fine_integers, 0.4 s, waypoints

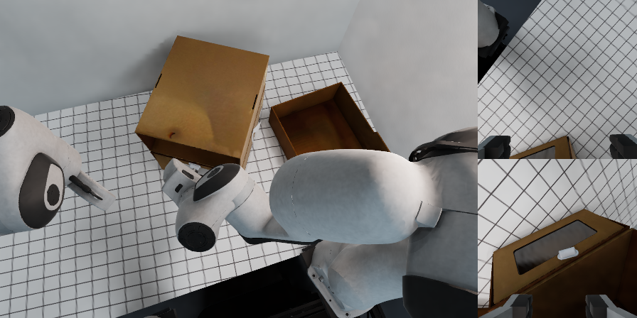R 336 -5 223, 62 -17 -77, 71 55 45, 41. L 378 239 353, -1 0 -100, 84 54 -1, 78. Camera 73 -4 998, 33 -14 -93, -38 -93 0
33600,-507,22254,12253,21284,2266,4120,37811,23866,35267,-14974,-27548,39,7768

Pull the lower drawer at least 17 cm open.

38696,1838,14513,8852,22134,1013,4405,37668,23895,35272,-14987,-27575,58,7800
